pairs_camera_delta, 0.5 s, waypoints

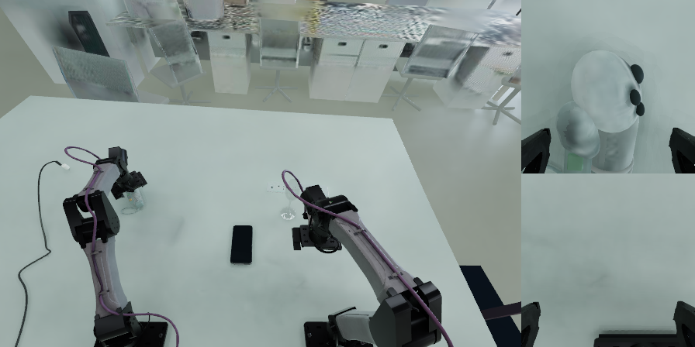R 167 235 740, -2 61 79, 100 1 2, 89. L -568 73 1013, -22 42 88, 76 -49 42, 79. Camera 882, 2 -64 -77

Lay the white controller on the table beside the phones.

R: position x=+0 y=+0 z=+0 grip=+1 | L: position x=-1 y=+14 z=+11 rotation rx=-1.6 ry=+0.8 rz=-0.5 grip=+1
